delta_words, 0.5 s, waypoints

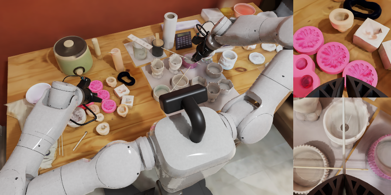R 245 790 759, -36 91 23, 53 0 85, 2. L -238 790 536, 19 80 57, 95 0 -32, 12. Camera 931, 0 83 55, 100 0 0

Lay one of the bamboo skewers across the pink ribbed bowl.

R right 59 down 35 away 51 cw 21 close 2 L left 108 down 32 near 97 tipnear 2 ccw 23 open 1
